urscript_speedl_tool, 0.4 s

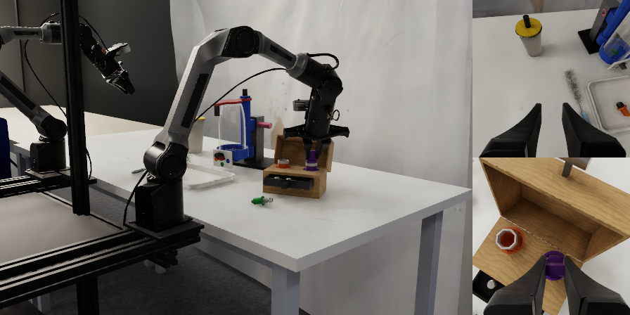R 198 246 1242, -5 86 50, 99 -1 11, 19. L -340 101 1543, 52 74 41, 59 3 -80, 25. Camera 349, 0 20 98, 100 0 0

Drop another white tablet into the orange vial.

speedl(in_tool([-0.002, -0.002, 0.003, 0.00, -0.01, 0.00]), a=5) # right
rq_move(175) # right
speedl(in_tool([0.000, 0.000, 0.000, 0.00, 0.00, 0.00]), a=5) # left
rq_move(189) # left
